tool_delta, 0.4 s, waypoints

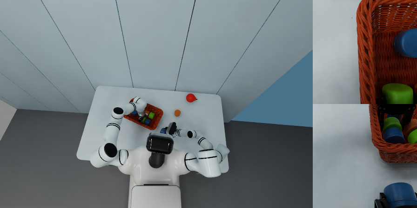R 80 1305 413, -58 77 27, 43 1 90, 51. L -93 1293 520, 3 100 3, 47 -4 88, 51. Camera 1336, 2 89 46, 100 -2 0

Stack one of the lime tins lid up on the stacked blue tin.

R536501459500500499459 L504508446499501500459
